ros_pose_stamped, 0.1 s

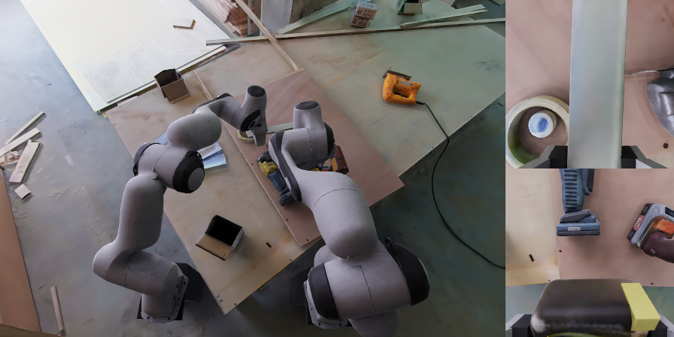R 352 -216 337, -32 -20 -93, 52 -85 0, 68. L 640 -10 153, 0 0 -100, -95 -31 0, 32. Camera -93 -6 1224, 45 0 -89, 3 -100 2
right_pose: {position: {x: 0.3519, y: -0.2156, z: 0.3371}, orientation: {x: 0.944, y: 0.267, z: -0.184, w: 0.054}}
right_gripper: {position: 0.0679}
left_pose: {position: {x: 0.6398, y: -0.0102, z: 0.1529}, orientation: {x: -0.810, y: 0.586, z: 0.002, w: 0.000}}
left_gripper: {position: 0.0321}

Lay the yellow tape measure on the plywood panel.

right_pose: {position: {x: 0.3727, y: -0.2599, z: 0.3423}, orientation: {x: 0.953, y: 0.202, z: -0.221, w: 0.049}}
right_gripper: {position: 0.0270}
left_pose: {position: {x: 0.6399, y: -0.0100, z: 0.1529}, orientation: {x: -0.810, y: 0.587, z: 0.002, w: 0.001}}
left_gripper: {position: 0.0000}
